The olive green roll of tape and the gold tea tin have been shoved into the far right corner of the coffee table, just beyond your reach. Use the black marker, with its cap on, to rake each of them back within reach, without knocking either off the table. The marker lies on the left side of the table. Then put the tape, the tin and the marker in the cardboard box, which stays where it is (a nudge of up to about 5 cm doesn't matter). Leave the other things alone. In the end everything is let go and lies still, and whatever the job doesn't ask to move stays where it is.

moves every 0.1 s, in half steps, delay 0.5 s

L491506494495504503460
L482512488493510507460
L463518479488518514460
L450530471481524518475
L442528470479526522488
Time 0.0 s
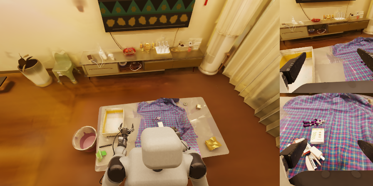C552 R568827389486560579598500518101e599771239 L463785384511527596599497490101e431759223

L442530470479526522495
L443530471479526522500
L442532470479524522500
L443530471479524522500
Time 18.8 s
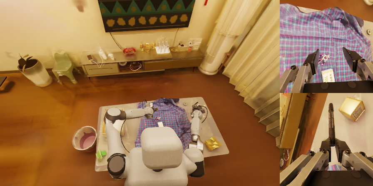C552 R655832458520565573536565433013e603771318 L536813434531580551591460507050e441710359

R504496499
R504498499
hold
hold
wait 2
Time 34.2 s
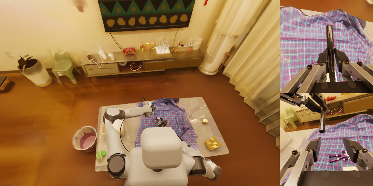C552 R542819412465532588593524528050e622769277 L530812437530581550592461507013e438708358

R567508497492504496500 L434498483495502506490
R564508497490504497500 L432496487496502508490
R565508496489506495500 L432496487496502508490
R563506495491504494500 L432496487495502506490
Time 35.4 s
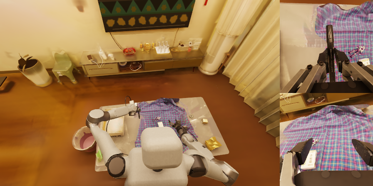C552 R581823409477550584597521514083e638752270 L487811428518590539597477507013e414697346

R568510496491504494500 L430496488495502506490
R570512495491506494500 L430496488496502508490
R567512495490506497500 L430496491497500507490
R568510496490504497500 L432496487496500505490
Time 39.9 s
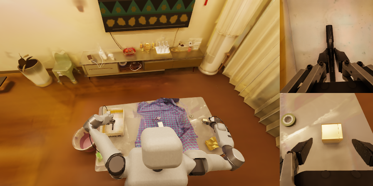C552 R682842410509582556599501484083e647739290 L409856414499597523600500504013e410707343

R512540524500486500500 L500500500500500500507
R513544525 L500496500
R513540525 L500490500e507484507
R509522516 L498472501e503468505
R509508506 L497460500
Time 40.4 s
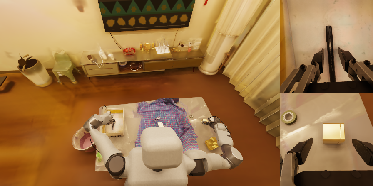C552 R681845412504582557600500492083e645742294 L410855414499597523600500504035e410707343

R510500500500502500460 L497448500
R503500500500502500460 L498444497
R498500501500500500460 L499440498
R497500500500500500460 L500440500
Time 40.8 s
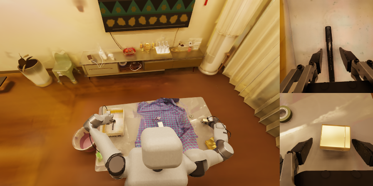C552 R682853416502582557600500496083e640746304 L410854414500597523600499504036e410705343

R499500498500500500460 L500440500
R500500500500500500460 L500440500
R500482500500500500460 L503442500
R499464498 L507442500502502499500
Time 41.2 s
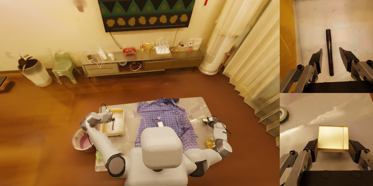C552 R683853417503582557600500494053e639747306 L410844414499597523600500504036e408696342

R481448501509492499490 L517444500500504497500
R460446502515486497490 L522446499500504497500
R446456496517484496490 L531452503502506496500
R440458498519482496490 L536456499501508494500e507462495
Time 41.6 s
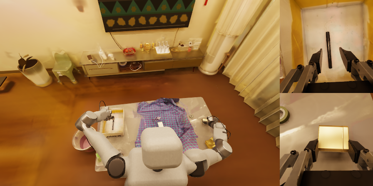C552 R683853417503582556600500495052e639746304 L410832414499597523600500504036e405687338

R443464496517482496490 L535466497499506496500e513466501
R452470494514484495490 L526472502500504497500
R463474499512488496490 L519482499500504497500
R469480497509490499490 L513488498
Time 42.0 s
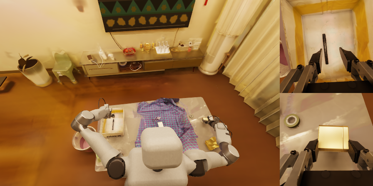C552 R679843416501578562600499499052e645742296 L414821415502597524600498502036e404680335

R474482498509492499490 L509492499e512486506
R480484499507494500490 L506494498499502498500e516484509
R483488500504494499490 L504494499
R487486502506496498490 L500496500
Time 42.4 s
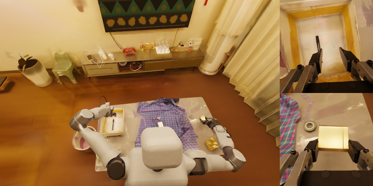C552 R669836416496570571599495511052e648737287 L421814415506597525600494497036e405674334

R491488501504496499490 L503496500
R489492498504496499490 L502496499
R490488500506496498490 L504496499e515486507
R487490499 L504496499500502500500e517486510
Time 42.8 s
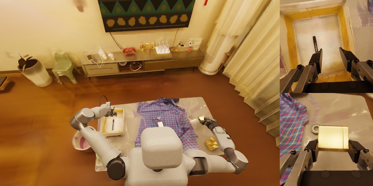C552 R665833415493567574599494515052e649735284 L423812415508597524600493496036e407672335

R494494502
R498494504 L496500498
hold
hold
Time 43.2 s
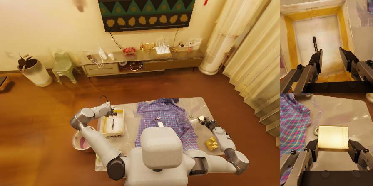C552 R663831415491564576598492518052e650734283 L423811415508597524600493496036e407671335

hold
hold
R483496500503496498490 L513500498500502497540
R464494498506494498490 L526498499501506494540
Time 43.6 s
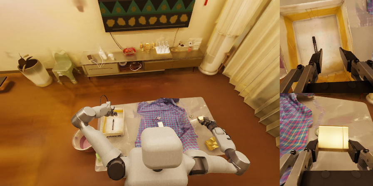C552 R661831415491564576598492518052e650734283 L424811415508597524600493495036e409669336

R439496494507492500490 L548496496502512489540
R428494492509490499490 L563494495502516486521
R425492491510490498490 L563496495501514487509
R425494491510490498490 L564496497501514487500
R423494491509488499490 L567498495502516486500
R425496491509490499490 L565498491502516486500
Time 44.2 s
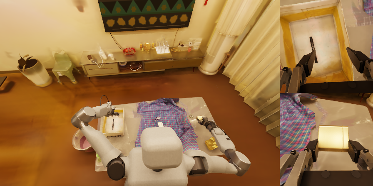C552 R656829415489561579597490521052e651733281 L429811414513596524599489490077e409669336

R426498488509490499490 L562500491501514487500e511502512
R422498486509488499490 L564498494501514487500e513504515
R423496488509490499490 L563500492501516487500
R424496490509490499490e490520485 L563500492501516487500
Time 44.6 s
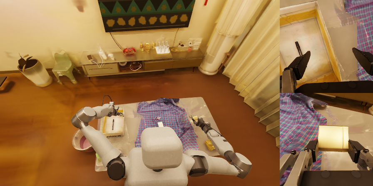C552 R643827414486556582596486526052e651732279 L440810414523594524596481481086e409670336

R422496489509488499490e490524485 L563500495501516487500
R428492492510490500490 L564498497502516486500
R429490493512490499490 L563500495502516486500
R425496491510490498490 L563500495502516486500
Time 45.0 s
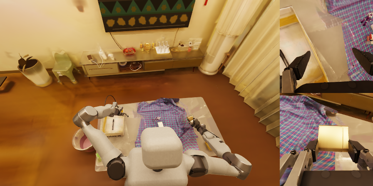C552 R628825413481549585593482532052e650734277 L455809412536591521590471469086e411671338

R423498488509490499490 L564500497502516486500
R424494490510490500490 L564500497502516486500
R425492491510490500490 L564502497501516487500
R424492492509490499490 L561502496501516487500e509534516
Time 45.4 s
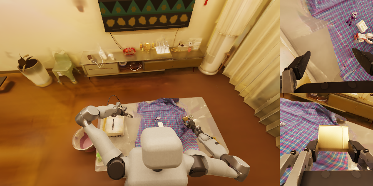C552 R615823412475544586590478537052e649737275 L466808411546587518584464459086e412673340

R422490494512490499490 L564502497502516486500e509536516
R422488494512490499490 L567500497503516483500
R427492493509490499490 L564502497501518484500
R428490495510490498490 L562502498501516484500
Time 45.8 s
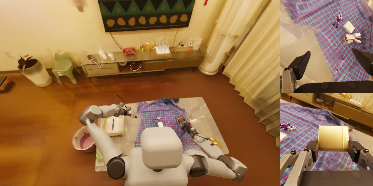C552 R599822410470538588587473542052e646741274 L481808409558581512573456448086e415678344

R425490494512490499490e477534494 L563502500502516486500
R425492491510490500490e477534494 L561504496502516486500
R431490492510490500490 L560502499502516486500
R431490495512490499490 L559504497502516486500
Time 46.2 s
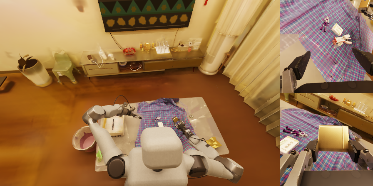C552 R586821409465532588584469545052e644746274 L493808408566575506562450440086e418683348

R427490493510490498490 L563502500502516486500
R427492493509490499490 L562502498502516486500
R428490495510490500490 L562502498502516486500
R427490493510492500490 L562504498502516486500
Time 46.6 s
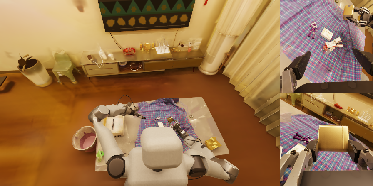C552 R572819407459526587580464548052e639752273 L506807407574567498548445432086e424690352

R429492493509492499490 L560508499502514489500
R428490495509490499490 L559512497500512490500
R434482500509492499490 L555518495501508492500e531546505
R441482503506494498490 L550526494501504494500e527544503
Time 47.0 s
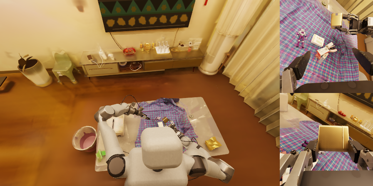C552 R558817406453520586576459551052e635757274 L519807406580559490534442426086e431698356

R453480503504496499490 L538522495
R462478505506496501490e482516503 L531516495500502497500
R478488503e487510499 L514508500502502499460
R494496502 L506504501500500500460
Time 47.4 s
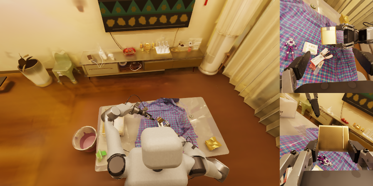C552 R544815405448515584572454552052e631762276 L531808405583553482521440423086e440706359

L501500502500500500460
L501500502500500500460
L502498496499500498460
L502498496499500498460
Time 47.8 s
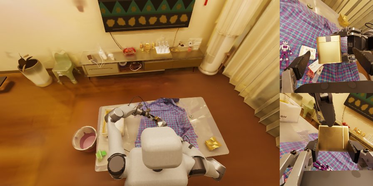C552 R535812405446513583570452553052e628765277 L538812403584551480518440422081e444712360

L502498496499500498460
R500500500499500498526 L503500498
R500500500499500498526 L503500498
R511504492500500500522 L487488502
